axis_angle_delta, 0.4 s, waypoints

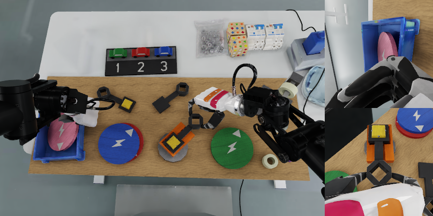R 421 -27 108, -42 38 -82, 67 74 -1, 44, tips -25 113 190, -27 175 197, -32 130 140, -50 131 138, -69 135 136. L 381 348 126, -10 74 -67, 9 -67 -74, 28, tips 25 123 190, 26 171 195, 33 132 139, 50 134 137, 68 137 135. Camera 174 23 875, 34 7 -94, 9 -100 -4

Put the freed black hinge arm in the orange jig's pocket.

right position: 0.2 0.2 -0.2; rotation: 0.75 0.57 -0.33 3.1; gripper: 0.0; thumb: 0.0 0.0 0.0; index: 0.0 -0.1 0.0
left position: 0.0 0.0 0.0; rotation: 0.54 0.78 -0.30 0.1; gripper: 3.4; thumb: 0.0 0.1 0.0; index: 0.0 -0.1 0.0
